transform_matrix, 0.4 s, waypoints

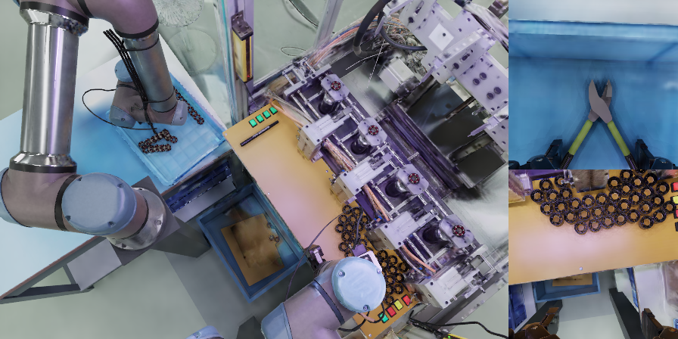R 289 -119 354, -1 0 -100, -17 -99 0, 88. L 184 660 7, 0 0 -100, 99 16 0, 78. Camera 175 -14 1178, 16 23 -96, 83 -56 0
right matrix: 0.985 -0.172 -0.005 0.289 -0.172 -0.985 -0.001 -0.119 -0.005 0.002 -1.000 0.354; gripper: 0.088
left matrix: -0.160 0.987 -0.004 0.184 0.987 0.160 0.001 0.660 0.002 -0.004 -1.000 0.007; gripper: 0.078

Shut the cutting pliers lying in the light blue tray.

right matrix: 0.985 -0.172 -0.005 0.289 -0.172 -0.985 0.000 -0.119 -0.005 0.000 -1.000 0.354
left matrix: -0.160 0.987 -0.005 0.184 0.987 0.160 0.001 0.659 0.002 -0.004 -1.000 0.013; gripper: 0.055
